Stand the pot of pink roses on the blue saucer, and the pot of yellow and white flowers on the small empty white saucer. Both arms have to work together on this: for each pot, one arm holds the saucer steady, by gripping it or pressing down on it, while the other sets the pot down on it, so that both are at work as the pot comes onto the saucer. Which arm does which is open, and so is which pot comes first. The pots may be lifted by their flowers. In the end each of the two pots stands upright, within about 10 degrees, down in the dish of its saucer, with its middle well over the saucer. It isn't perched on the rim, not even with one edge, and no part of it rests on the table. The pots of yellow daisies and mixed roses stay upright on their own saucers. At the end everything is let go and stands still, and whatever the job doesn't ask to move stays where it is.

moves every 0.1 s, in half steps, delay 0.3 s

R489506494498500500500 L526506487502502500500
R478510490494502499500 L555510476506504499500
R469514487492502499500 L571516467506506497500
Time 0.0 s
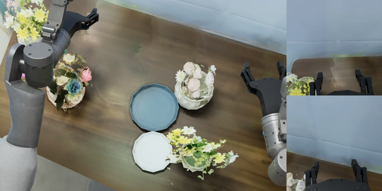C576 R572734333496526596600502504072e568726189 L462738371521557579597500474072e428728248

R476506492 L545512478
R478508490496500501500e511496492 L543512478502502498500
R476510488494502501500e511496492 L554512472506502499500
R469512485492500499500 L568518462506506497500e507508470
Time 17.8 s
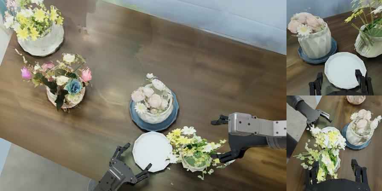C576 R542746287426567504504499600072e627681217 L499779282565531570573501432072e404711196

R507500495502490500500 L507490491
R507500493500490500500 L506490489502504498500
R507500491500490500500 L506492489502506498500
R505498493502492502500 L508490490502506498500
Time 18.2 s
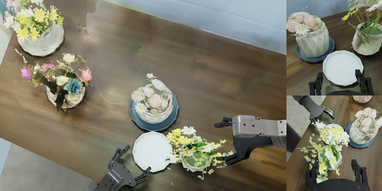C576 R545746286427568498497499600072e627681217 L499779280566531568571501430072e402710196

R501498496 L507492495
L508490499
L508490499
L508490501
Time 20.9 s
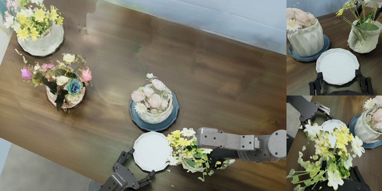C576 R533763282434575506508500600038e624690218 L502783279569530566569500428072e405713197

R504486501
R506472501
R502476502
R500478502
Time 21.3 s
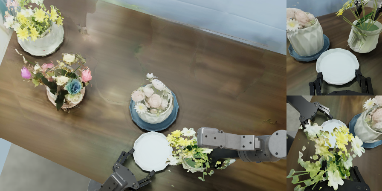C576 R533763282434575506509500600038e624690218 L502783279569530566569500428072e405713197

R500476500
R500476502
R498480502
R498482502
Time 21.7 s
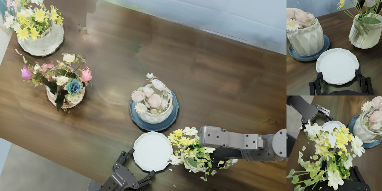C576 R534758282434575506509500600038e625687218 L502783279569530566569500428072e405713197

R500482500
R500482500
R498482502
R498488502
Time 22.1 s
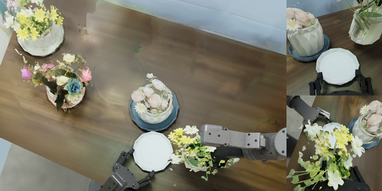C576 R534755282434575506509500600038e626686218 L502783279569530566569500428072e405713197

R500494502
hold
hold
hold
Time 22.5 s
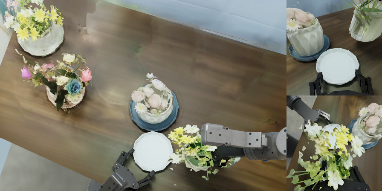C576 R534753283435575506509500600038e626685218 L502783279569530566569500428072e405713197

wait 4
R468500504500502500490 L500502500
R440498506500506500490
R421494504502506502490
R448498503 L500504500
R445500501500504502490
R436506507500508500490
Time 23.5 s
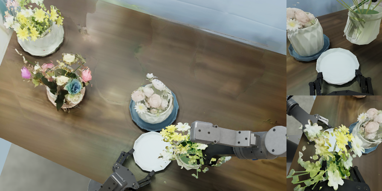C576 R527752284435576508512499599038e624690220 L502783279569530566569500428072e405713197

R423502503500506502490
R446500503500504502490
R458510501500504502490
R462520505
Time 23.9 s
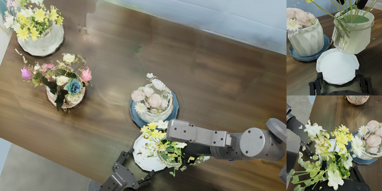C576 R515753285436576512517499599038e618698225 L502783279569530566569500428072e405713197

R465520498498504500490
R482522499
R493526497
R498522498
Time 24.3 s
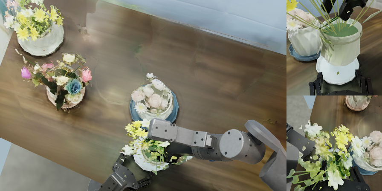C576 R506755286436575514520499598038e613705228 L502783279569530566569500428072e405713197

R498518498
R498518498
R500518498
R498516498
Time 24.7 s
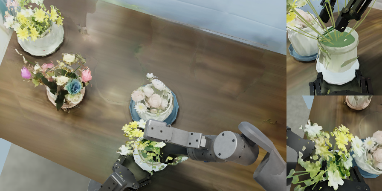C576 R505759286436575514521499598038e611707228 L502783279569530566569500428072e405713197

R498516498
R498516498
R500512498
R498506498
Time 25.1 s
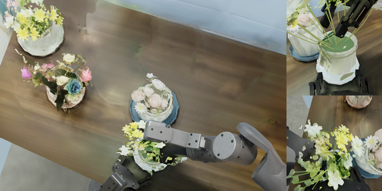C576 R505761286436575514521499598038e611707228 L502783279569530566569500428072e405713197

R500504498
R500504498
R500504498
R500504498
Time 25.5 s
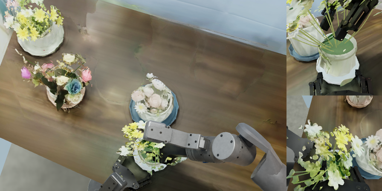C576 R505762286436575514521499598038e610708227 L502783279569530566569500428072e405713197

R500504498
R500504498
R502504498
R502504498
R502504498
R502504498498500500535
R502504498498500500535
R500500498500500500530
R500496502500498500511
R500498502
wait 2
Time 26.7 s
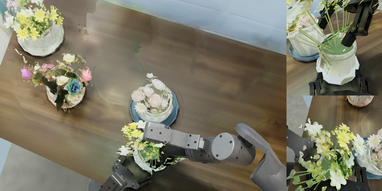C576 R505763286436575514520500598071e610708227 L502783279569530566569500428072e405713197

hold
R518476497 L500492500
R535452494 L500484500
R534456498 L500480500
R538460495 L499474496
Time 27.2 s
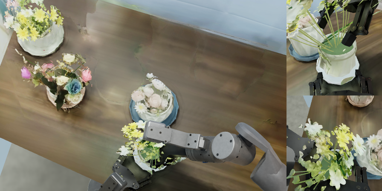C576 R505762285436575513520500598071e611707227 L502783279569530566569500428072e405713197

R547460490 L497472494
R547464492 L497474494
R539474493 L492474491
R533480494 L492476489
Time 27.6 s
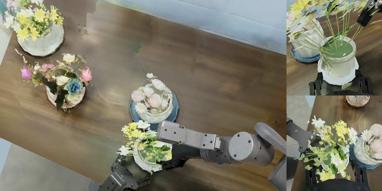C576 R513754284435575513520500598071e617700224 L501780279569531566569500428072e403711197

R530486495 L492480489
R524490496 L495484493
R518492497 L497484494
R515492495 L497484496
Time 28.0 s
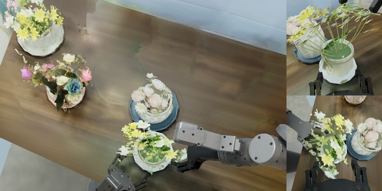C576 R521749283436575513520500598071e622693220 L499776277569531566569500428072e400708196

R513492496 L497486496
R513492496 L497486496
R512492498 L499486494
R512494498 L499488496
